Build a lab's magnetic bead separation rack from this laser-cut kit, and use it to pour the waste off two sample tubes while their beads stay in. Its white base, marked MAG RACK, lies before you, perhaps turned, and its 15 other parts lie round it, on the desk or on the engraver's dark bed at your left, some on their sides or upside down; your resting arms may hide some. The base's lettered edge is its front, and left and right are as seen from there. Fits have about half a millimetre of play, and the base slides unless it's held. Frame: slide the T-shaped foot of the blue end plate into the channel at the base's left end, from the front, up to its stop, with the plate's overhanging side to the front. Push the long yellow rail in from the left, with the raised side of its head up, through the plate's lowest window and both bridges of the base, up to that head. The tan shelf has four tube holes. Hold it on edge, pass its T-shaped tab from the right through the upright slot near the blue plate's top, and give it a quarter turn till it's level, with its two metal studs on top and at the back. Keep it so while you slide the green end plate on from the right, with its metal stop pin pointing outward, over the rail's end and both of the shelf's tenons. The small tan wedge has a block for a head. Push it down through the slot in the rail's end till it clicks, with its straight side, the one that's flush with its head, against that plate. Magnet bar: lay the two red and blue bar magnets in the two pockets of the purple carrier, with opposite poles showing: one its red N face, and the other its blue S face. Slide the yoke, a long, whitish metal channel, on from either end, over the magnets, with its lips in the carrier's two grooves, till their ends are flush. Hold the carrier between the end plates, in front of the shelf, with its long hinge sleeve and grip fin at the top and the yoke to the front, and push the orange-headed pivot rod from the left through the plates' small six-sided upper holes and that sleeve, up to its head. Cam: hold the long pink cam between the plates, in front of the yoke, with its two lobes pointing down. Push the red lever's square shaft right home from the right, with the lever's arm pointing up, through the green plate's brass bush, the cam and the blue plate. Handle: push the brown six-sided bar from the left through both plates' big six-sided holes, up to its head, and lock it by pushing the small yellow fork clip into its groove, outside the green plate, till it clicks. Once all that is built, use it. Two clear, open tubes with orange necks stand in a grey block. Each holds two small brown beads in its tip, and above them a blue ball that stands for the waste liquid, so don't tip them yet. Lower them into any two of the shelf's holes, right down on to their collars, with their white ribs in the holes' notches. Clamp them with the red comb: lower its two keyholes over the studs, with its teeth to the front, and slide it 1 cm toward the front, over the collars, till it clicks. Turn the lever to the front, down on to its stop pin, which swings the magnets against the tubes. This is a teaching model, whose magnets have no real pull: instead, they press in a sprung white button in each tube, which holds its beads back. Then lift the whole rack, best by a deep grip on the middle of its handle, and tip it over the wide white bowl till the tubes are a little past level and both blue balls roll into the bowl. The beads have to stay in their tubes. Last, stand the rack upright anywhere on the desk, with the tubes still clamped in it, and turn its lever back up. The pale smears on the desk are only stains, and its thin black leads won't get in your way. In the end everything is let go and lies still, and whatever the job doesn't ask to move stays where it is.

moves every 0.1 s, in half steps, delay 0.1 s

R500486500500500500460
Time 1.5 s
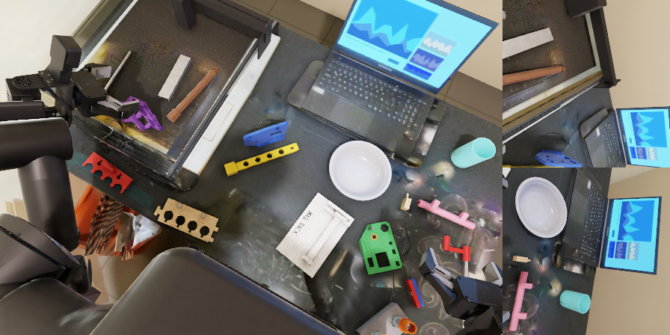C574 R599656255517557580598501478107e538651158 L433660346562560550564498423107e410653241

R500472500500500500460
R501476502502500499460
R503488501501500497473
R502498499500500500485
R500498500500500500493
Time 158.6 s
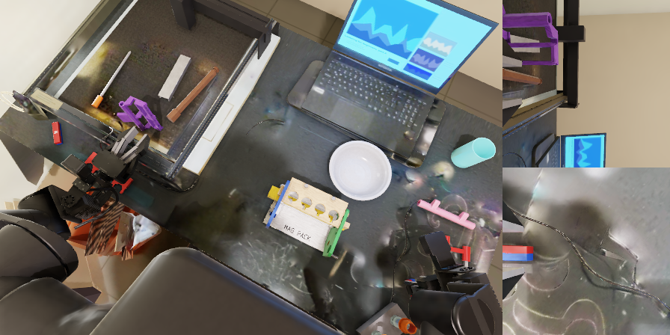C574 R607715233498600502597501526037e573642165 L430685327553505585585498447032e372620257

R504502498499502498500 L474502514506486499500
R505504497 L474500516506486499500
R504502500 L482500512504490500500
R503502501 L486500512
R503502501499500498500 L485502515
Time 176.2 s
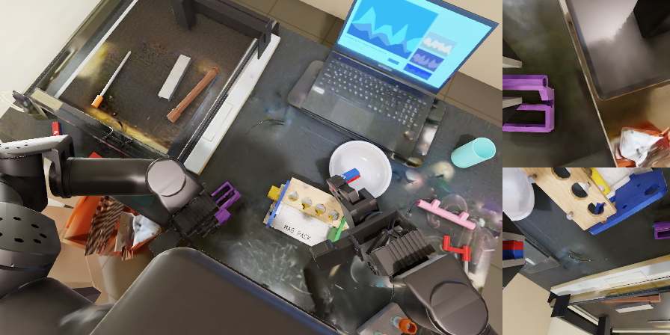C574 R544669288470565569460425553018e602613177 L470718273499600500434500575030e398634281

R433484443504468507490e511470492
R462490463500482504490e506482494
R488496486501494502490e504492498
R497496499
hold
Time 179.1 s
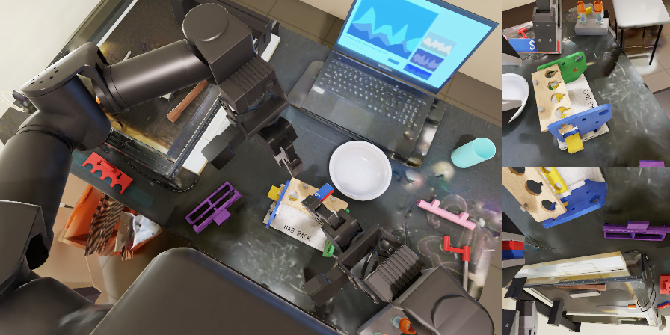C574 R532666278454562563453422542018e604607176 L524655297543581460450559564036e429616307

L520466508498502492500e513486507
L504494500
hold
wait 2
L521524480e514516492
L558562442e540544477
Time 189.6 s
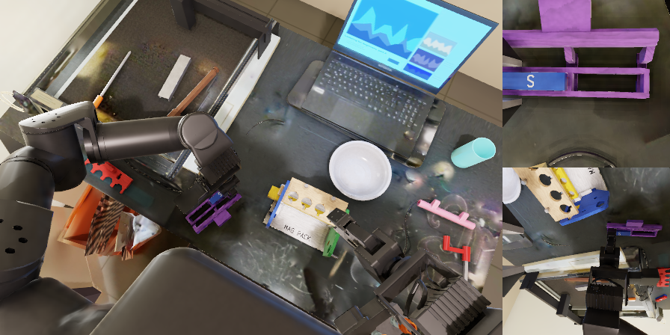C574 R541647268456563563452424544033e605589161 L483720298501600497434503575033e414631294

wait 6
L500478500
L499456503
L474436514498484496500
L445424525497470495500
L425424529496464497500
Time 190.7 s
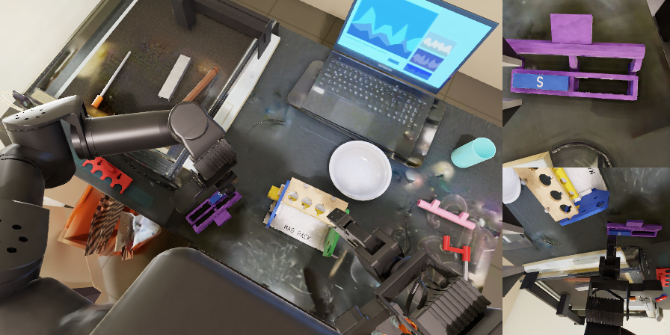C574 R541647268456563563452424544033e605589161 L482712297503600495431505572033e411629294

L424424527496464497500
L424424527496464497500
L423422525497464499500
L425422524497464499500
L426422523496464497500
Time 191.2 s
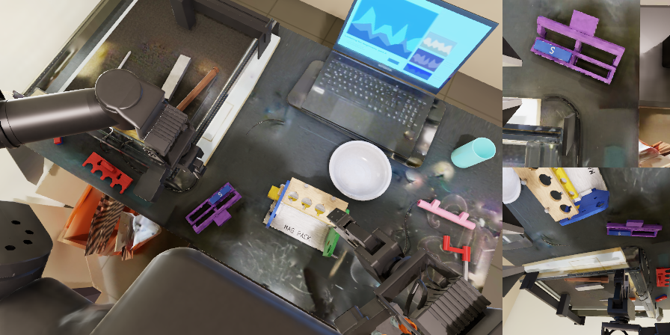C574 R541647268456563563452424544034e605589161 L463690304508599492410511542033e386610291

L452456516497478499500
L480488509501494502500
hold
hold
hold
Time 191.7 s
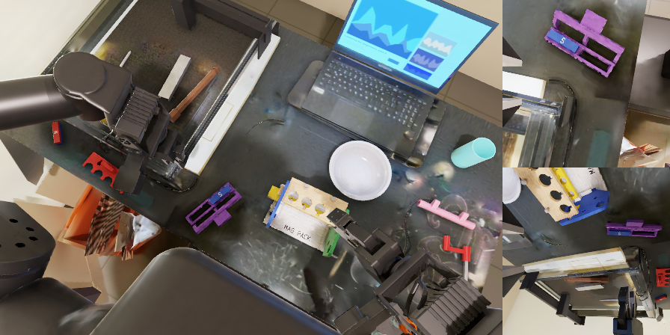C574 R541647268456563563452424544034e605589161 L455682307510599492405512530033e378598289

L501500502e500500500
L501500511502500499500e500502500
L503502523504498495500e499506498
L504504537508498494500e500510496
L500506543510498493500e499514494
L498506551511496492500e498516492
L493508558511494492500e499518489
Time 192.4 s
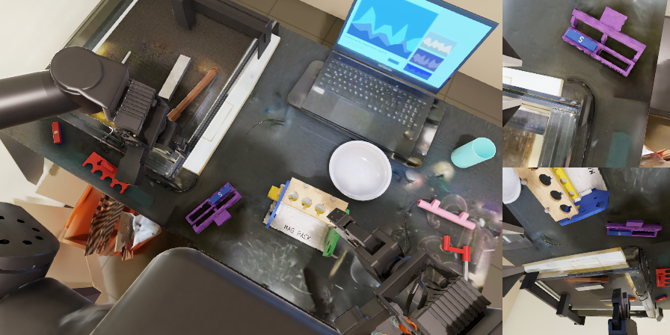C574 R541647268456563563452424544034e605589161 L456683315515599499406515530033e378600288

L484510563511492492500e498520488
L472510567511490492500e496522484
L460512569511488494500e494522480
L444516569509486495500e492522477
L426516566510484497500e488520473
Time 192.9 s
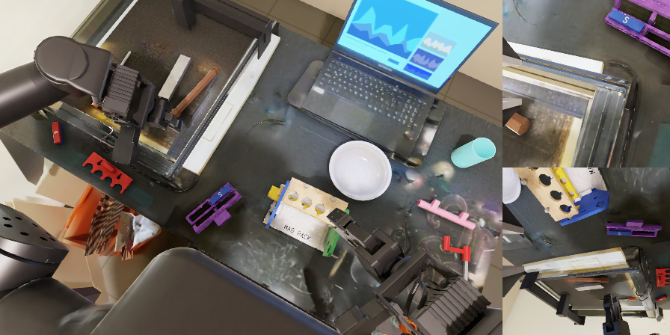C574 R541647268456563563452424544034e605589161 L451684331521597511405518525033e377605284

L408518560509482500500e485516467
L391520551507480501500e483514464
L373520543506478503500e481512460
L358520530504476507500e480508458
L347516518502474508500e479502457
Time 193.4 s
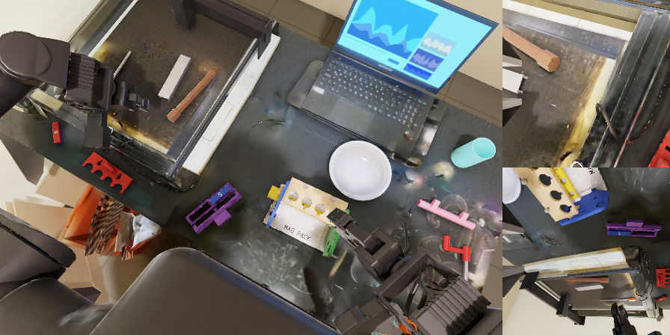C574 R541647268456563563452424544034e605589161 L423688348518595524402516511033e373609275

L340512506500474509500e479498457
L337508492498474510500e479496457
L338504480498476510500e479492457
L345498472498476510500e480488458
L356494463497478511500e482486462
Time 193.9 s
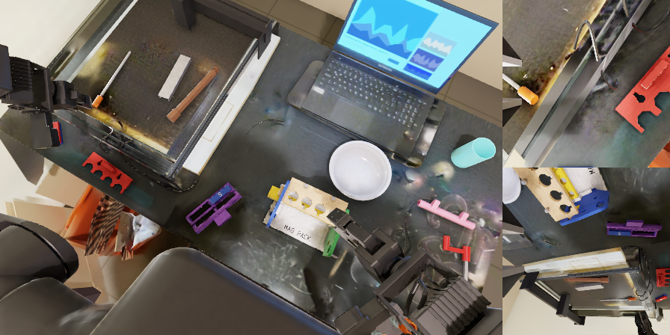C574 R541647268456563563452424544034e605589161 L388690349507596527401509492033e369608266

L371490462496480509500e485486467
L390488463498482508500e488486473
L411488468499486507500e490488476
L435492471498490505500e492492481
L461494482499494503500e495494491
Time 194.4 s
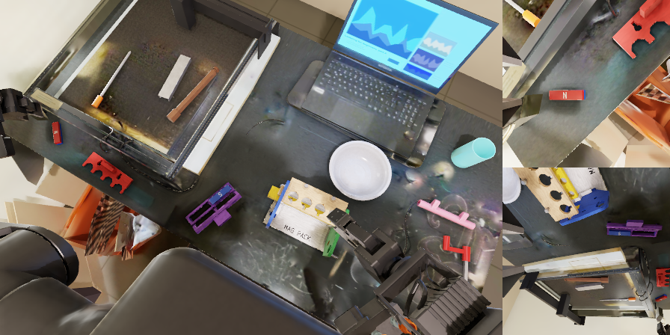C574 R541647268456563563452424544034e605589161 L356687340494596526403501475033e365605258

L485498492e499498498
L494500497
hold
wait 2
L500508500499498498500e503502505
L501532502e506510511
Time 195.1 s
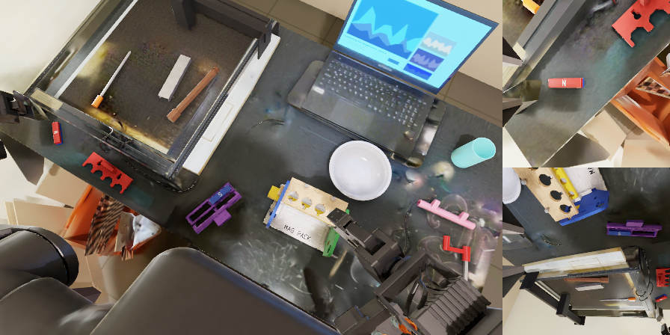C574 R541647268456563563452424544034e605589161 L352687339493596525404500473033e365605257

L505560504499496498500e511518517
L505580504e514524522
L505588504e519528526
L505584504e519528528
L503572505500502500500e519524526
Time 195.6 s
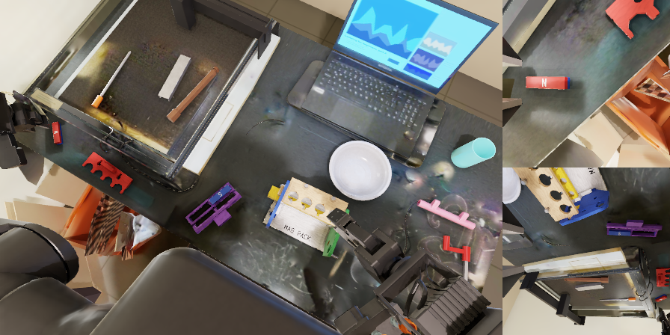C574 R541647268456563563452424544034e605589161 L352704339493597525404501471033e367609261

L498554505501504502500e517518523
L500532504e510510515
L502512504e505504509
L502502504
L502500504
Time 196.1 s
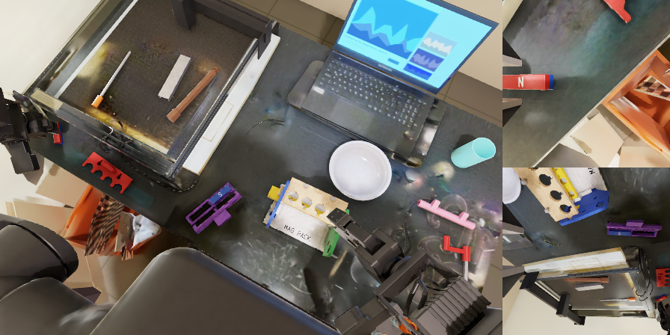C574 R541647268456563563452424544034e605589161 L352714339493597525404500473033e370613265

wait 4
L497506504
L497510504
L497510504
L500510504
L500510504
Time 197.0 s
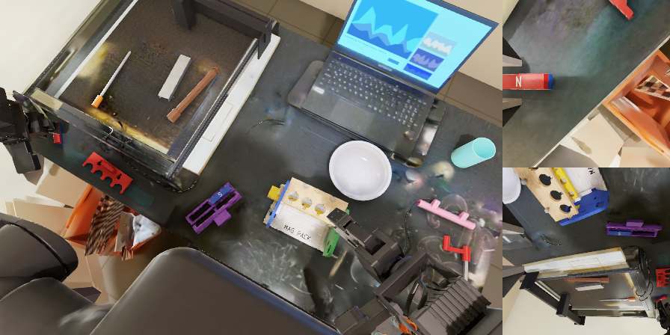C574 R541647268456563563452424544034e605589161 L352715340493597525404500473033e371613266

L500510504
L500508504
L502508504
L502508504
L501510502
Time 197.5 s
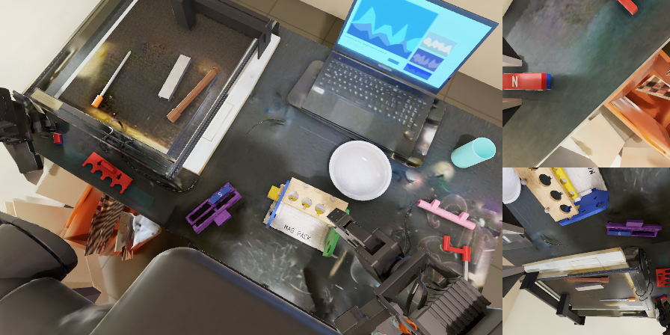C574 R541647268456563563452424544034e605589161 L352718341493597525404500473033e372614267

L501510502
L501510502
L502510504
L501506502
L501506502
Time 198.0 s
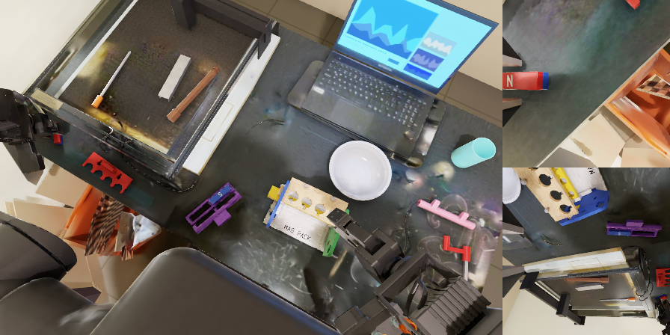C574 R541647268456563563452424544034e605589161 L351720341493597525404500473033e373616269

L501508502
L503508501
L503504501498502501467
L502502499498502501467
L503500501500500500479
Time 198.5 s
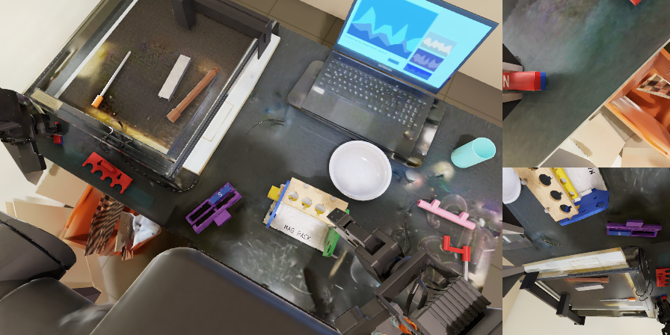C574 R541647268456563563452424544034e605589161 L351721342492597525404499473019e374616270

L502500499499500498483
L502500499499500498483
L500500500500500500483
hold
hold
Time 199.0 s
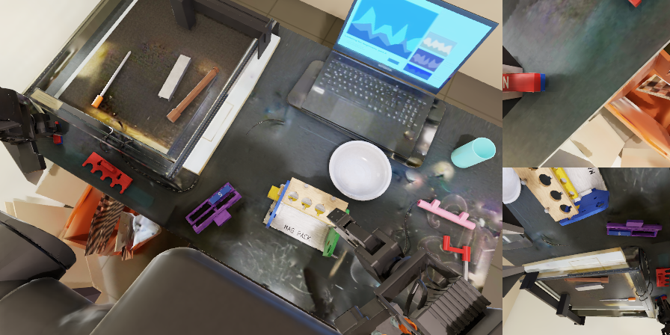C574 R541647268456563563452424544034e605589161 L351721342493597525404500473018e374616270

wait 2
L500470500
L500440500
L522424486
L544424468
L556426457
L554426457
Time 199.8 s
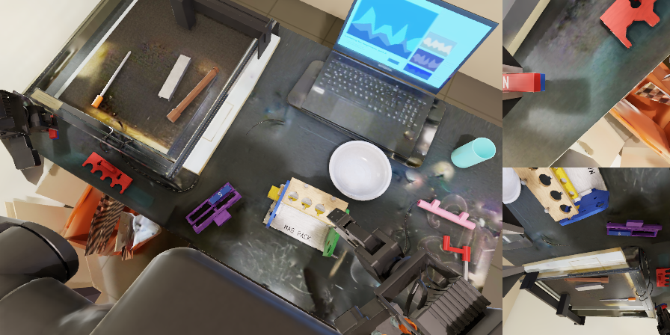C574 R541647268456563563452424544034e605589161 L357707340493597525404500473018e368611262

L557426463
L559424466
L561424465
L559424466
L559426466
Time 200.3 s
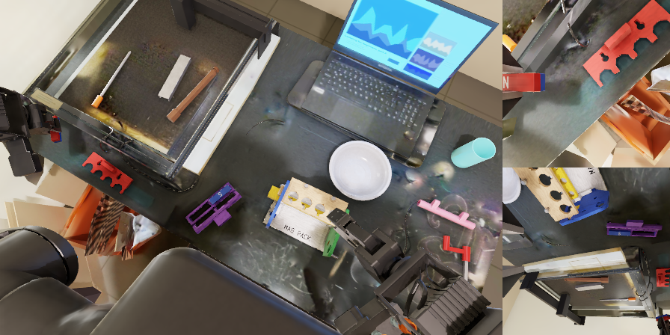C574 R541647268456563563452424544034e605589161 L374685330492597524404499473018e366612247

L559426466
L559426466
L559426466
L534458479
L510490493
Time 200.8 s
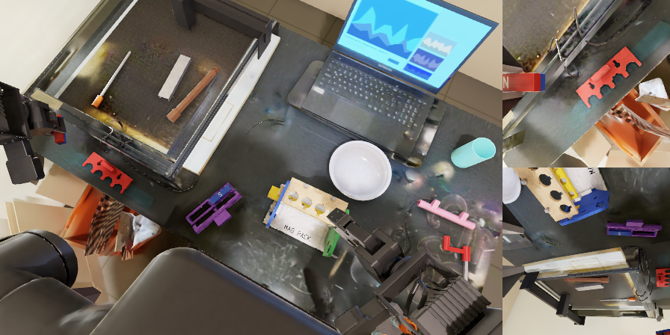C574 R541647268456563563452424544034e605589161 L389667322493597525404500473018e364609240

hold
hold
hold
L506504499e501502502
L526514498497508499490e504508507
L554530491496518497490e506516515
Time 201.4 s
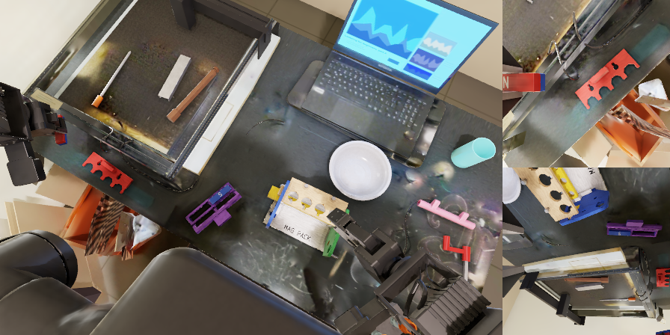C574 R541647268456563563452424544034e605589161 L390667321493597524403499474018e364609239

L580540489496528497490e509522522
L604546479495536496490e512528527
L623548471497542495490e517530532
L634546463497546495490e519532535
L640542453497550495490e522532541
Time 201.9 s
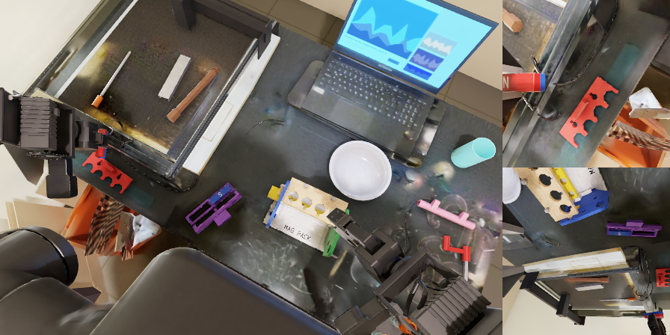C574 R541647268456563563452424544034e605589161 L410677317500597522400500498018e367614244

L642536443499554494490e523530542
L637528434500554491490e523528540
L627520428501554493490e523526540
L614514424502552492490e523522540
L600508424502548492490e520516537
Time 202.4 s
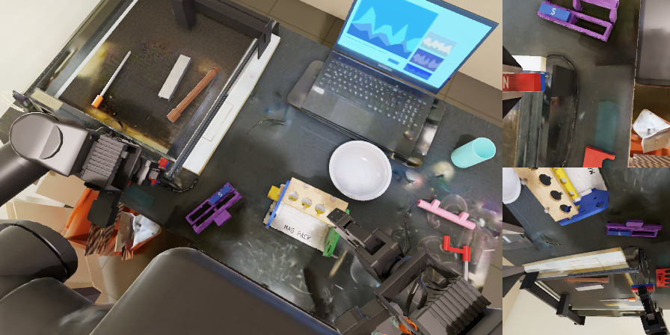C574 R541647268456563563452424544034e605589161 L446687300515597518411505546018e373622255

L580506426502544495490e519514535
L565502434502540495490e516510530
L550498444502532495490e513508525
L535498459503524496490e509504518
L518500474501514497490e506502511
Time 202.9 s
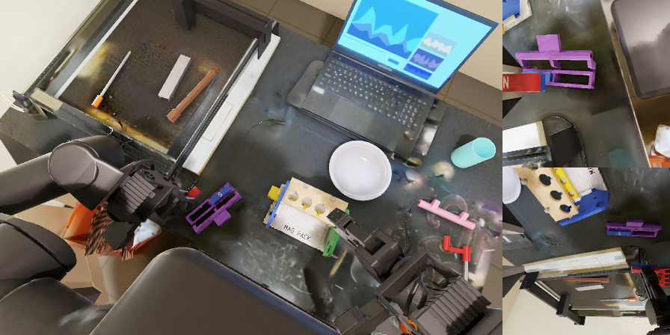C574 R541647268456563563452424544034e605589161 L463688284525596514432507573018e377625261

L508500489499506498490e503500505
hold
hold
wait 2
L500506500e500502500
L502526504e504506495
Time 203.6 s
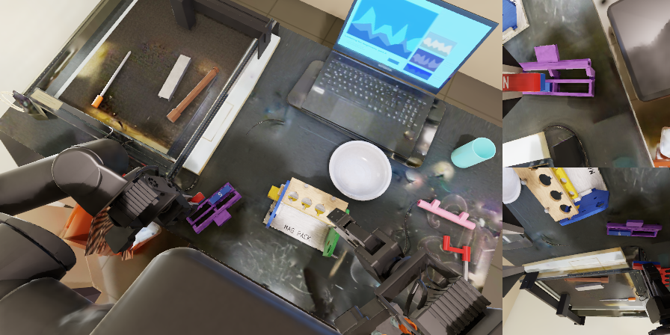C574 R541647268456563563452424544034e605589161 L464688281526596513435508576018e377626262

L504552507500496500490e506514490
L504572503e509518484
L501582497e510520481
L499584494e512522480
L497576490e510520481
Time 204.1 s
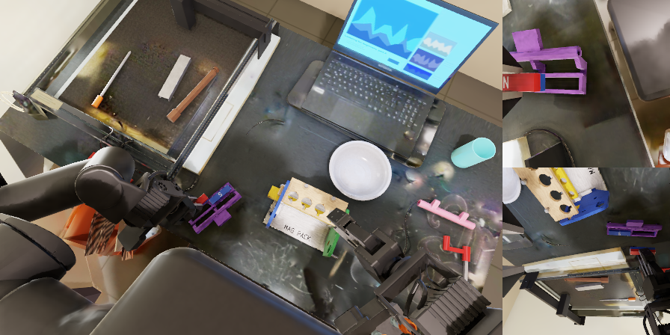C574 R541647268456563563452424544034e605589161 L465704283526595514434507575018e379629260

L496562488498502501490e509516484
L496540488e506510490
L501516493e503504496
hold
hold
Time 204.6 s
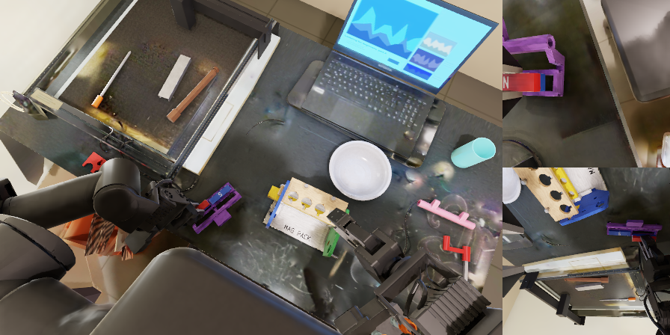C574 R541647268456563563452424544034e605589161 L464715281526596513435508576018e381632257

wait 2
L500504500
L501506497501500497490
L501508497
L497510495
L498510496
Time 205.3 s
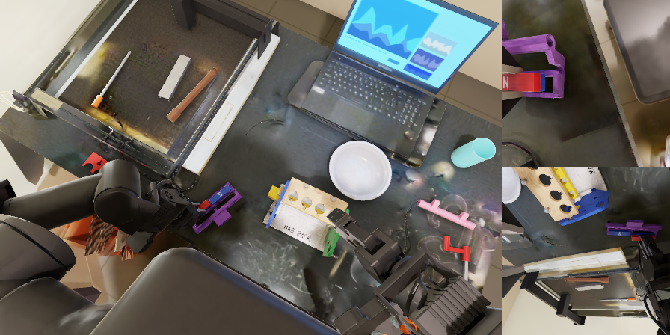C574 R541647268456563563452424544034e605589161 L465716281527595513435508576018e381632257

L499510498
L502508499
L500508500
L500508500
L500508500502502504490
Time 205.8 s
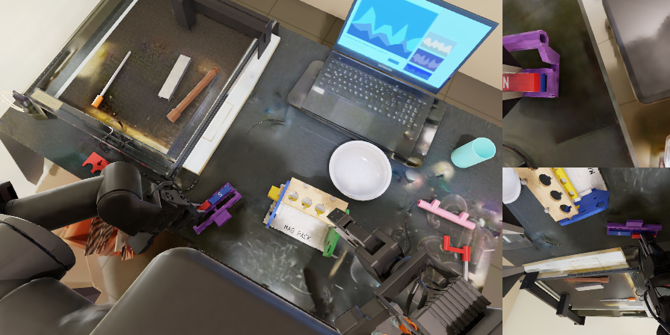C574 R541647268456563563452424544034e605589161 L464718281527595513435508576018e381632256

L502508499504502507490
L503508501506500506490
L503506501505500504490
hold
hold
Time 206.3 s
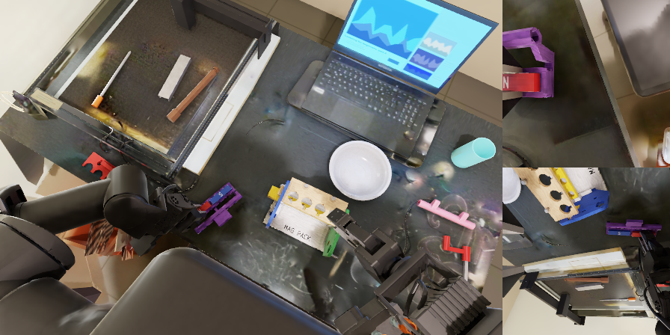C574 R541647268456563563452424544034e605589161 L465720281523596516435503576018e383634256

hold
hold
L499502498500500500517
L499502498500500500517
L500500500498500501514
L499500498
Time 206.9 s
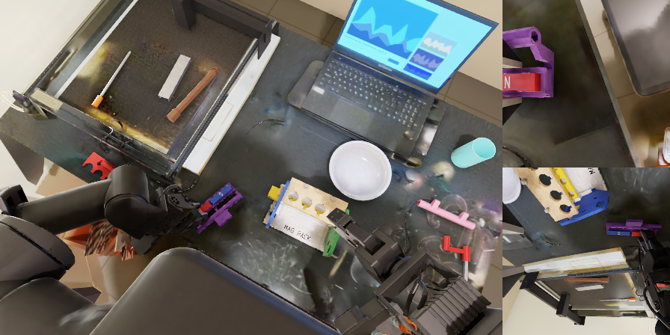C574 R541647268456563563452424544034e605589161 L465720281523596516435503576031e383635256

hold
hold
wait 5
L495478496
L490456494
L491456496500502500519
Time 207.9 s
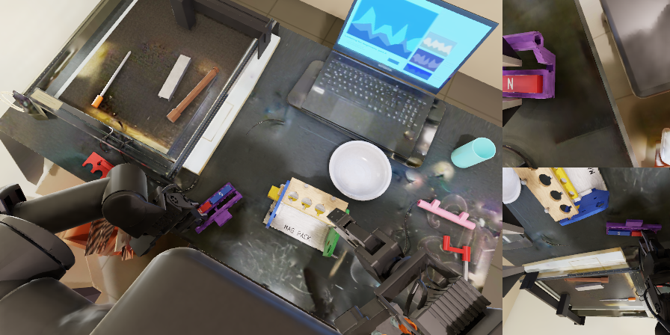C574 R541647268456563563452424544034e605589161 L465718280523596515435503576033e383634256

L495464498501502502519
L498480501501500502512
L501492502
hold
hold
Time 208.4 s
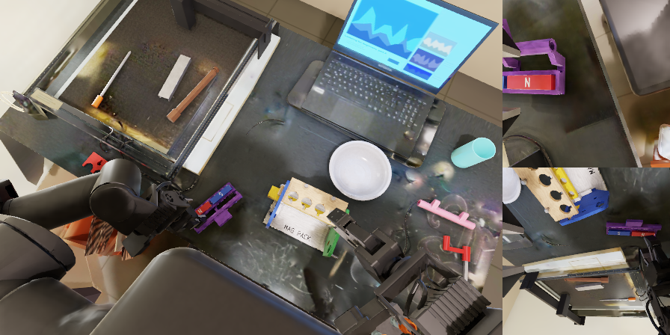C574 R541647268456563563452424544034e605589161 L463711280522596515435503576051e381632256

hold
L503500501501500497500e499500498
L510498510502494495500e500500500
L519496526501488493500e505504502
L526492545502482490500e510508506
L537486566506474486500e513512507
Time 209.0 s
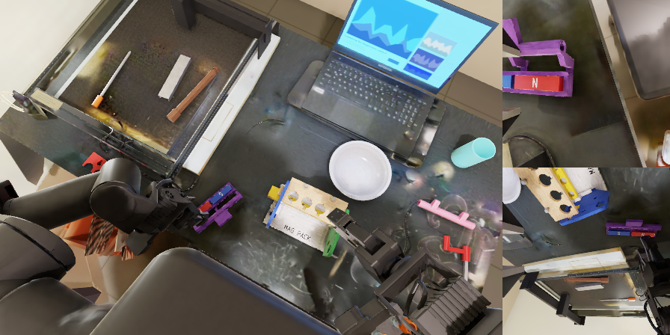C574 R541647268456563563452424544034e605589161 L465711282525596516433505574051e381632256

L542482579507468483500e515512508
L544478592507464478500e518514508
L544472608507460476500e522516511
L541464621507456474500e525518514
L537456634507450471500e528520515
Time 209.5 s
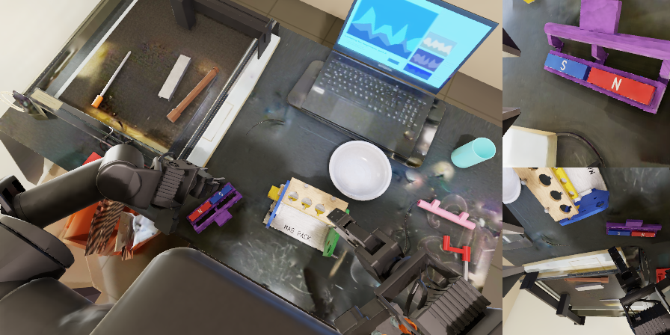C574 R541647268456563563452424544034e605589161 L477705306535588531414517548051e386636258

L528448646507444467500e529518516
L514442654506442465500e533518519
L499438659506438465500e536518521
L483436663504436464500e537518523
L466436658503434462500e540518524
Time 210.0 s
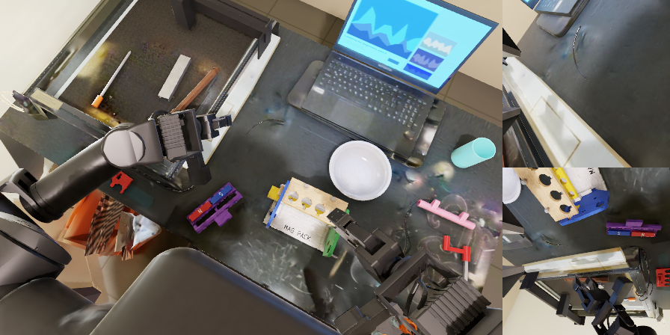C574 R541647268456563563452424544034e605589161 L480691343537575555410544501051e393641262

L448436657502430461500e541516526
L434444644499430460500e543514525
L418454632496428459500e544512527
L409466614494428458500e545510528
L402478597491430457500e545508528
